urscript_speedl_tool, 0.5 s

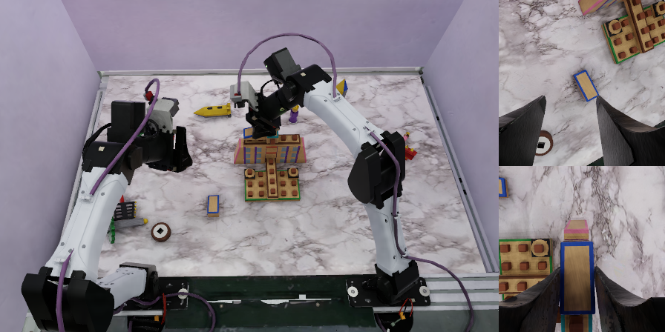R 16 791 566, -69 73 -1, -2 -1 100, 31. L -164 736 443, 43 70 57, 90 -26 -36, 49. Camera 944, 0 87 50, 100 0 0

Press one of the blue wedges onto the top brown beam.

speedl(in_tool([-0.015, -0.004, 0.015, 0.03, -0.04, 0.03]), a=5) # right
rq_move(255) # right
speedl(in_tool([0.000, 0.000, 0.000, 0.00, 0.00, 0.00]), a=5) # left
rq_move(108) # left
